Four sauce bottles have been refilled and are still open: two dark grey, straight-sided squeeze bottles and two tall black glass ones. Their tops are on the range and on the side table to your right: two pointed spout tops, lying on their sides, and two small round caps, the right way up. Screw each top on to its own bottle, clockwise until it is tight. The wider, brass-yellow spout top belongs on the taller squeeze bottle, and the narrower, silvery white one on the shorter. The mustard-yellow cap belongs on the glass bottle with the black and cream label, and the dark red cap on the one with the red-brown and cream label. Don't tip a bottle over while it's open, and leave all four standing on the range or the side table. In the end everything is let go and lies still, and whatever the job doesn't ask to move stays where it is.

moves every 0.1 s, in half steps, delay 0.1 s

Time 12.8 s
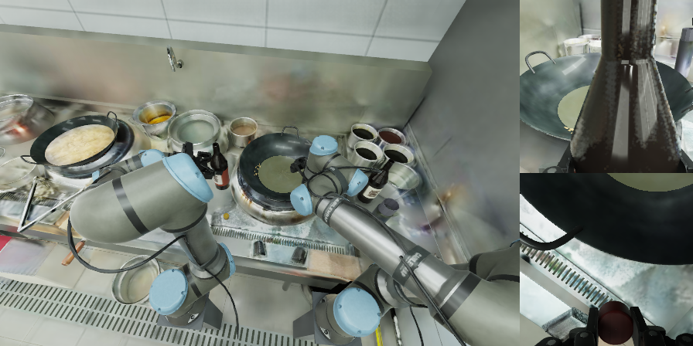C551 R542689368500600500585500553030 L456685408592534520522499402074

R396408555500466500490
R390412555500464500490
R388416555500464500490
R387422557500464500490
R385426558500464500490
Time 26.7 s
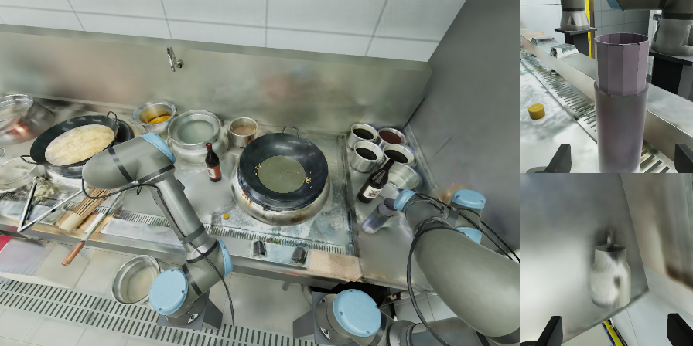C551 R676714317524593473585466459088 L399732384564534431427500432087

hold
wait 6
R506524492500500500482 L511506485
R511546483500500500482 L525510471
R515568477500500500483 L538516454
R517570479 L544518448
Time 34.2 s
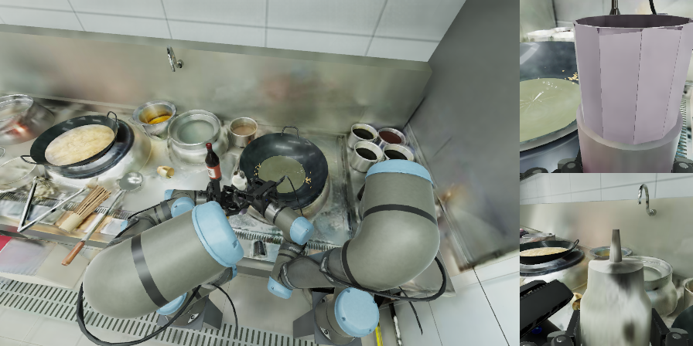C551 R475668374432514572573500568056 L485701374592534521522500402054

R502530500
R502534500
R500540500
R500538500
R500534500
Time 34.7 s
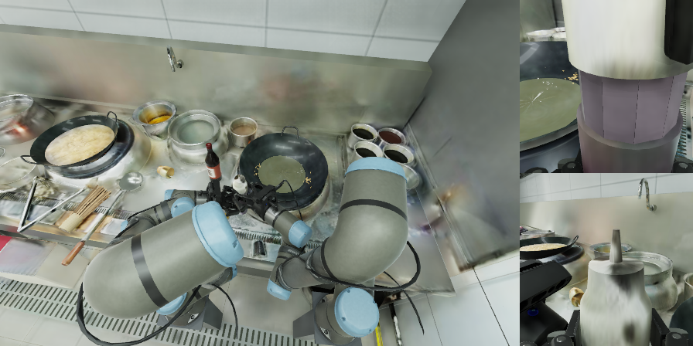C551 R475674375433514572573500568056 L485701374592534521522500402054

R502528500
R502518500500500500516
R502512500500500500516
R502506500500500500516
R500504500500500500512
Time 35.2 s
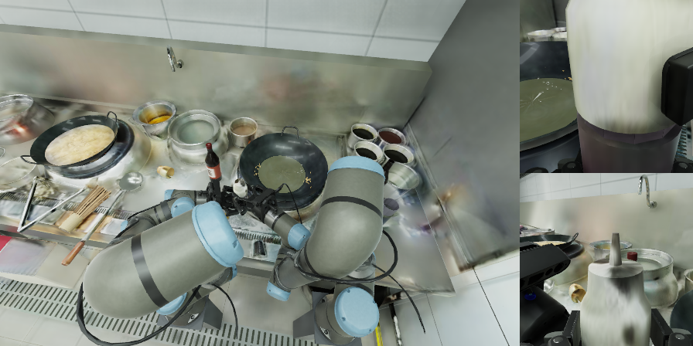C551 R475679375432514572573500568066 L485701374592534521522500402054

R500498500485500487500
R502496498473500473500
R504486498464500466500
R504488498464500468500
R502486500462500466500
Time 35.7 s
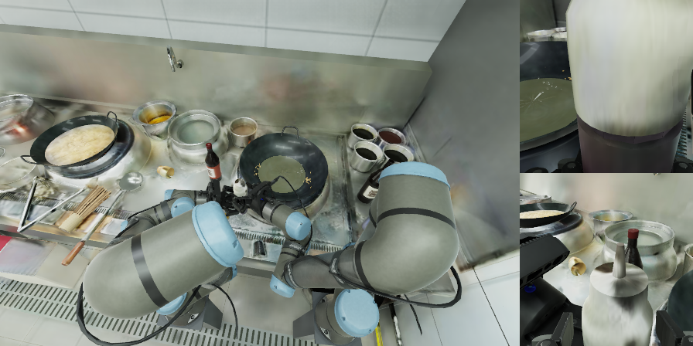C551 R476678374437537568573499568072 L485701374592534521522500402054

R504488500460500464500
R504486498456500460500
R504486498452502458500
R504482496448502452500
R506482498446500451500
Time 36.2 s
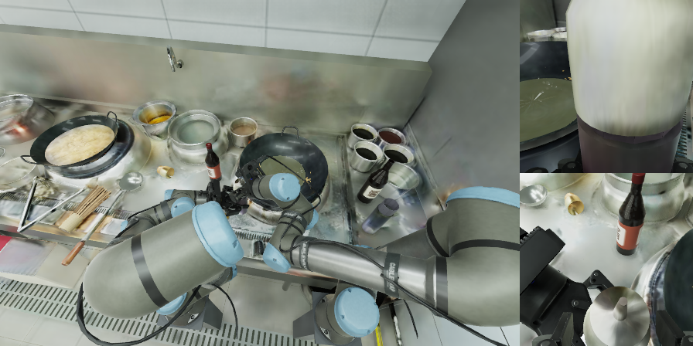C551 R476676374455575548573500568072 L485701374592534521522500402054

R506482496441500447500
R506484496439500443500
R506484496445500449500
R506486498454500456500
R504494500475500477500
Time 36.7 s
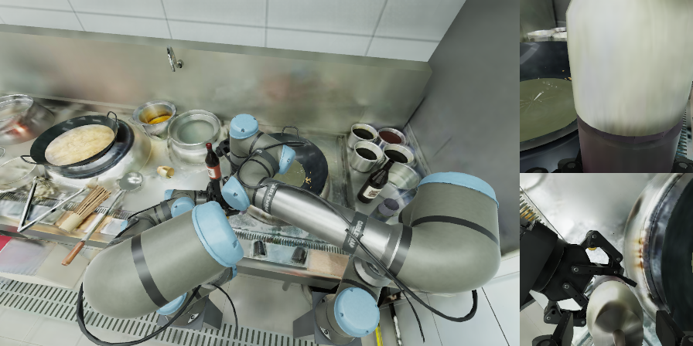C551 R477671372493599508573500568072 L485701374592534521522500402054

R500498500490500490500
hold
hold
hold
R502502498500500500484
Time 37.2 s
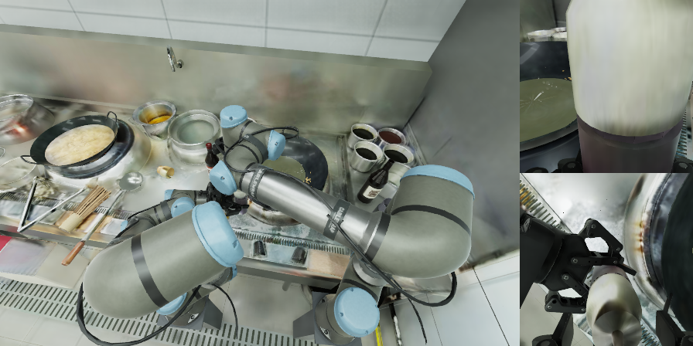C551 R477671372500600500573500568072 L485701374592534521522500402054

R504502498500500500484
R504502498500500500460
R502500500500500500460
R502500500500500500460
R500500500500500500460
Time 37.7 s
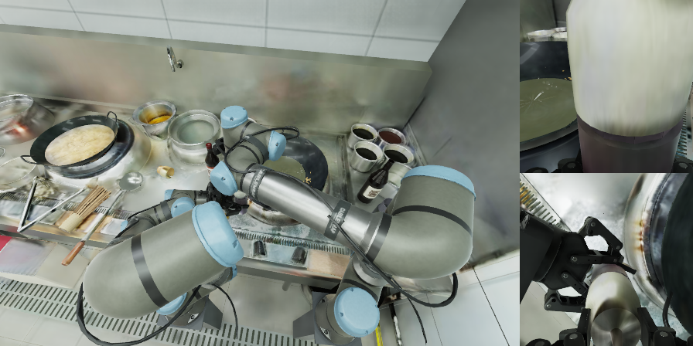C551 R478671372500600500573500568042 L485701374592534521522500402054

R500506500500500500460
R500512500500500500460
R500512500500550500490
R502512500498600498490
R502510500498636498490
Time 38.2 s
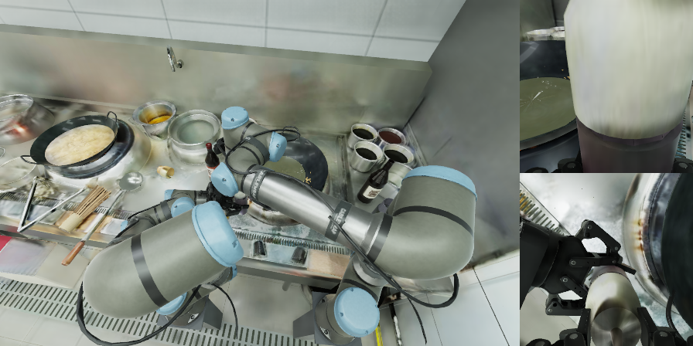C551 R478671372499600501584500555042 L485702373592535520522500402054

R502510500498636498490
R502510498498636498490
R502510498498636498490
R502510498498634498490 L500498502
R502506500500636498490
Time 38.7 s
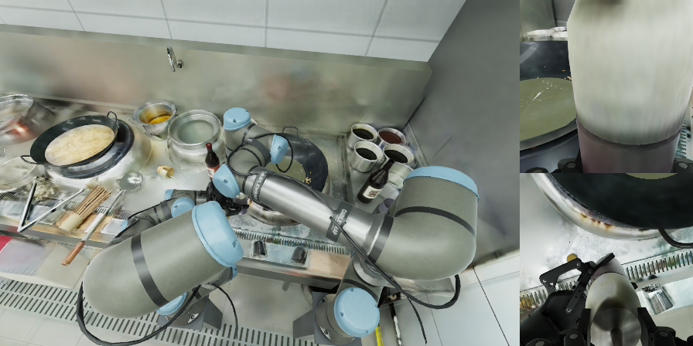C551 R478672372500600500587500451042 L485702373592534520522500402054

R502502500500584500490
R502500498500536500490
hold
hold
hold
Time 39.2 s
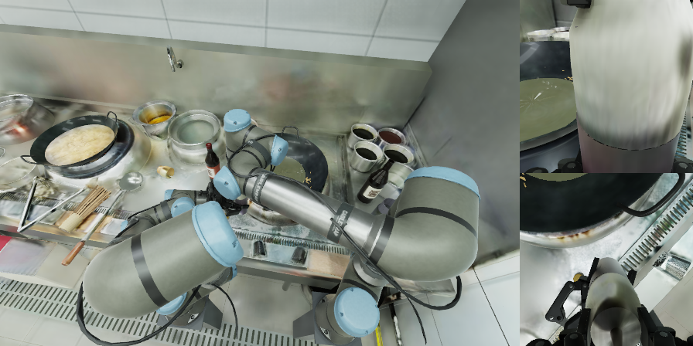C551 R478673372500600500554500416042 L485702374592534521522500402054

R500500498500528500490
R500500498500556500490
R500502498500576498490
R500502498500574498490
R500500498500546500490
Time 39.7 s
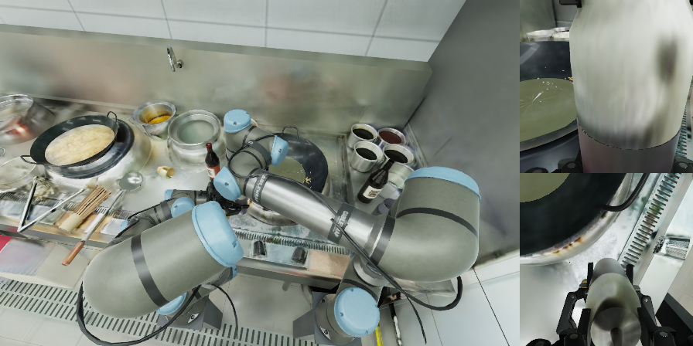C551 R478673372500600500523500403042 L485701374592534521522500402054

R500500498500520500490
hold
hold
hold
hold
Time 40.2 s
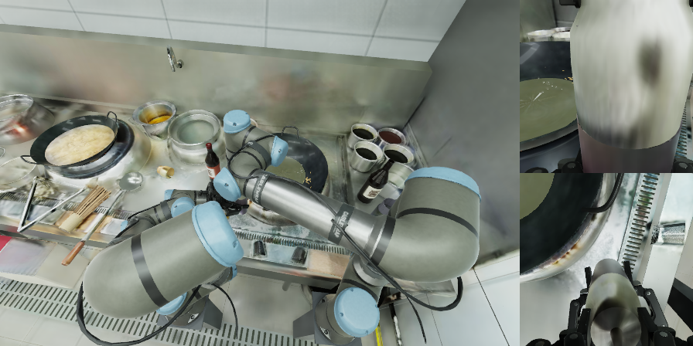C551 R478673372500600500508500400042 L485701374592534521522500402054

R500500498498528500490
R500500498498556500490
R500500498498576500490
R500500500500576500490
R500500500500548500490
R500500500500520498490
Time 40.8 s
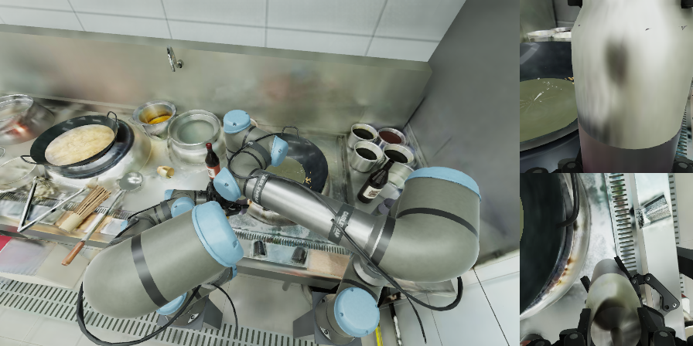C551 R478673372500600500464500407042 L485701374592534521522500402054

hold
hold
hold
hold
R498500498500526500490
R498500498500554500490
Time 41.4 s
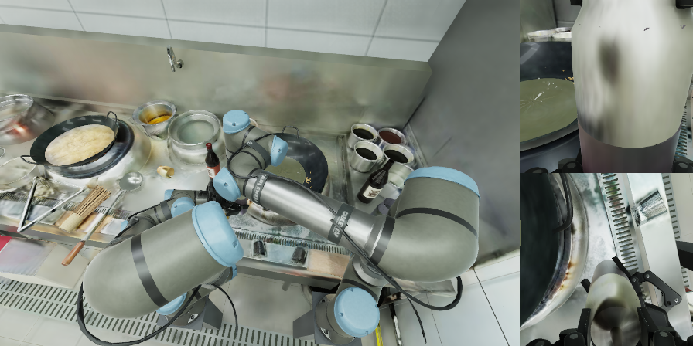C551 R478673372500600500459500409042 L485701374592534521522500402054

R498500500500576500490
R500500500500576500490
R500500500500548500490
R500500500500520500490
hold
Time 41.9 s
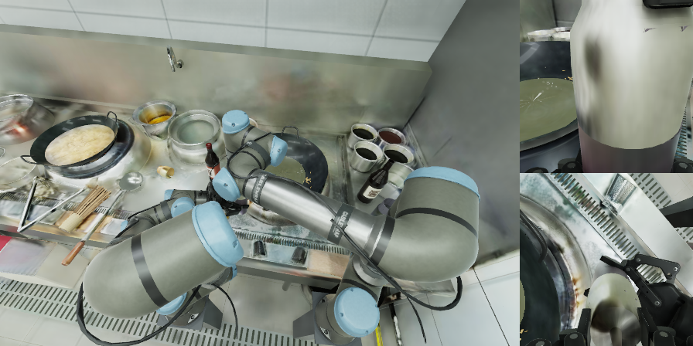C551 R478673372500600500422499437042 L485701374592534521522500402054

hold
R500496500
R500490500
R500490500
R498492500
R496494500
R496494500
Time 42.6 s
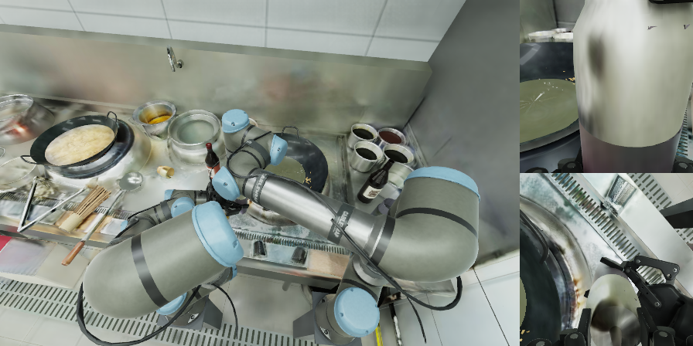C551 R478672372500600499422500437042 L485701374592534521522500403054

R496496500
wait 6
R500504500 L500502498
R502506500
R502506500500500500540
R504506498500500498540
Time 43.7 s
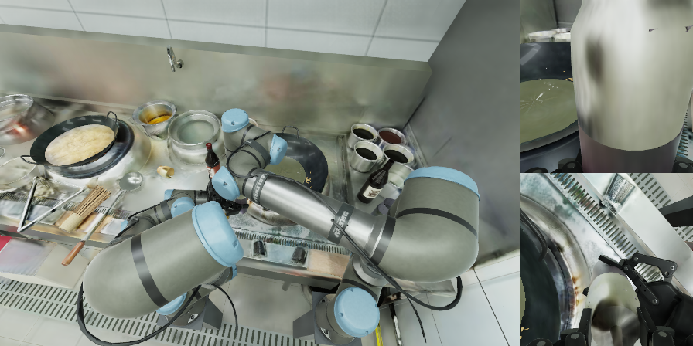C551 R478672372499600500422499437041 L485701374592534521522500403054

R504478498500500498540
R504450498500500498539
R508404500502494500527
R516384499502488502514
R554456501508454510500
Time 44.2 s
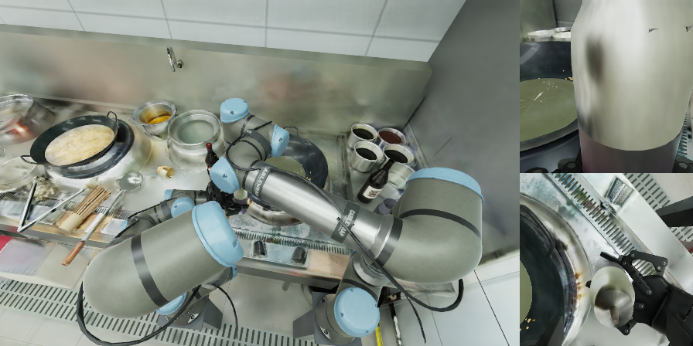C551 R478660372499600501423500436087 L485701374592534521522500402054

R586546504515426517500
R616608504513408517500 L474510499500510500490
R616602506509410514500 L450522498500520500490
R629588512500414496500 L410536498500536500490
R637578516497416482500 L392546493500544500490
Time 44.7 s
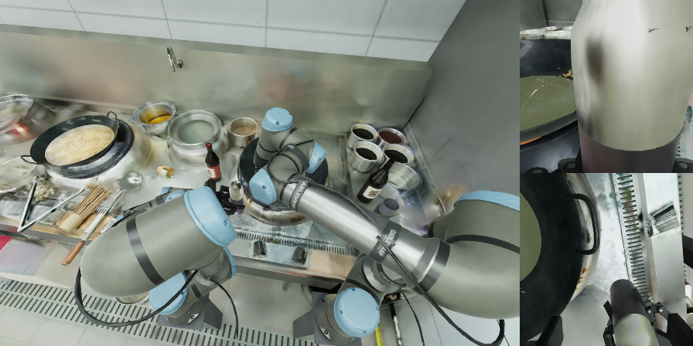C551 R499670373486599504473500404088 L479704373593534513514500401054

R647562521498424462500 L374552494500550500490
R651558523502426452500 L373554492500550500490
R654544529509432443500 L371554492500552500490
R656536531515434439500 L371554492500552498490
R656532533523446441500 L371554492500552498490
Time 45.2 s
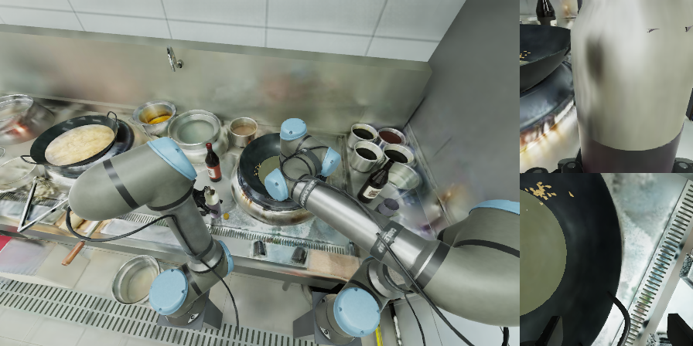C551 R532682379516598507532501405088 L451716372591535476474500403054

R654530531527454445500 L371554492500552500490
R652532531528468451500 L371554492500552500490
R652534529528476455500 L371554492500552500490
R652536529526488459500 L390554493500544500490
R653536527526492461500 L408556494500538500490
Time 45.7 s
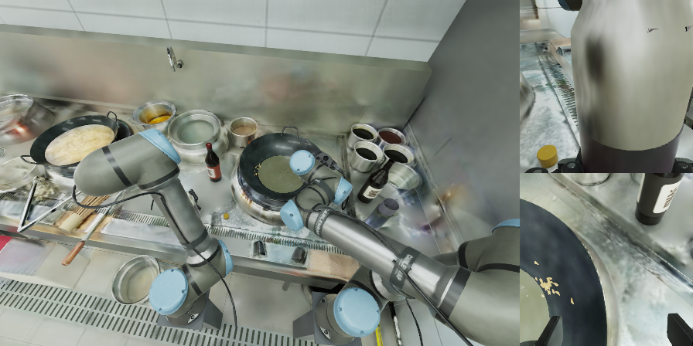C551 R566688387548580536559501420088 L422729370573534441437500422054

R651538527526500463500 L446550497498522500490
R653542525524504463500 L472546499500512500490
R651542525522512465500 L494526500500502500533
R653542523520516465500 L496510500500502500533
R641540521519518469500 L498500500500500500533
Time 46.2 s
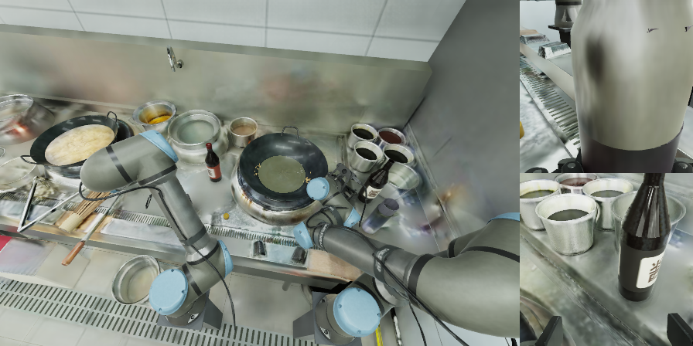C551 R600696394568554549558501418088 L412738369564534431427500432057

R631540518515518471500 L500500500500500500526
R601532511509516478500 L500500500500500500513
R580526508505514482500
R540512504502506492500
R520508499
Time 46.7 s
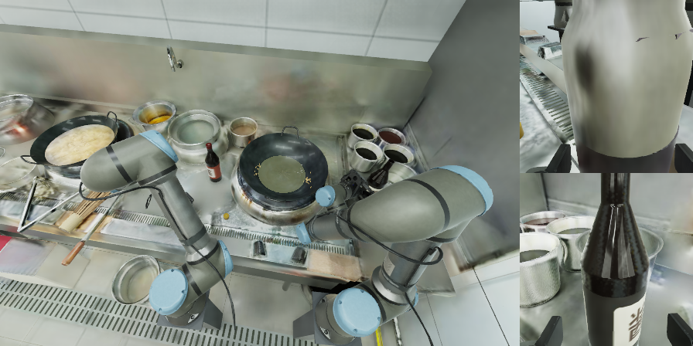C551 R624703398582535545547501412088 L412738369564534431427500432087

R502504496
R504504496
R504504496
R504504496
R502504496
hold
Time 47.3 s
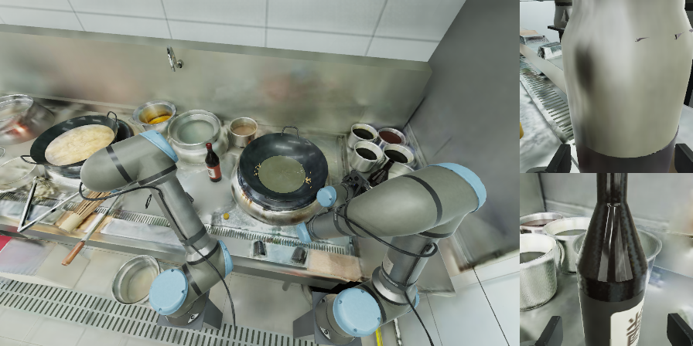C551 R626703398583535544547500412088 L412738369564534431427500432087

hold
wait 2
R523512513 L483490521
R545524526 L464482540
R570534539 L453474572506510506500
R574532541 L458472588515520511500
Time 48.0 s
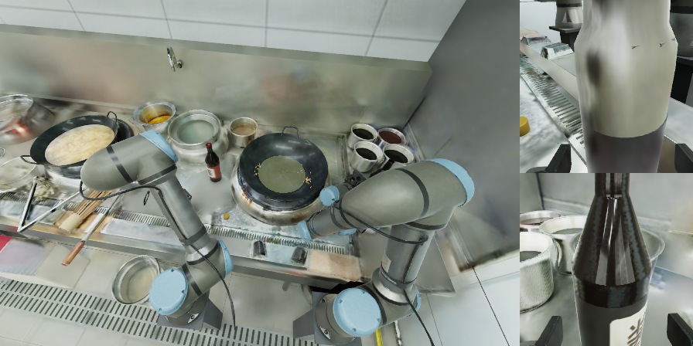C551 R631706401583535544547500412088 L408736374563535431426500432087

R564526535 L522494581539548526469
R549520528 L583516560558570535469
R525510515 L631520528576584534469
R510504506 L633508514581582526486
R500498500502500500460 L636500488585582512500
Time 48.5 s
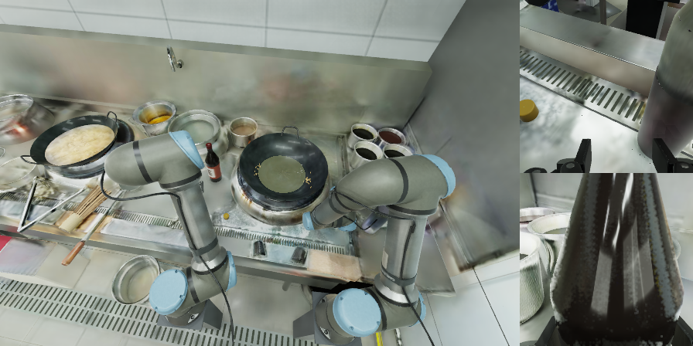C551 R642711407583535544547499412088 L420736388520572434404501472055

R500498500502500500460 L637498479586582504500
R498498502502500498460 L627500468578576492500
R498500502500500500460 L619502466571570487500
R498500502500500500460 L591504472551554484500
R500500502500500500460 L571504477539542486500
